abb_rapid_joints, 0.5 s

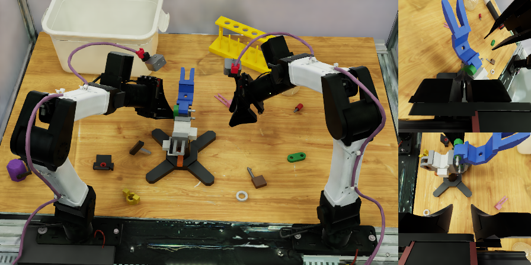R joints 22 99 67 -32 -52 -54, 303 -61 124, -3 83 -55, 100 0 -6, 45. L joints -18 80 43 -2 36 -5, 298 102 132, 43 -75 -51, -61 -65 45, 0. Camera -668 0 1199, 64 2 -77, 3 -100 0
T_ROB_R: MoveAbsJ [21.5,98.9,67.1,-32.1,-51.8,-53.7], vmax, fine, tool0;
T_ROB_R: g_MoveTo 44.8;
T_ROB_L: MoveAbsJ [-17.9,79.5,42.6,-2.0,36.0,-5.3], vmax, fine, tool0;
T_ROB_L: g_MoveTo 0.0;

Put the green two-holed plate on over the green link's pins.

T_ROB_R: MoveAbsJ [23.6,97.0,71.6,-54.6,-29.5,-69.0], vmax, fine, tool0;
T_ROB_R: g_MoveTo 44.5;
T_ROB_L: MoveAbsJ [-18.1,78.9,43.4,-2.3,37.0,-5.3], vmax, fine, tool0;
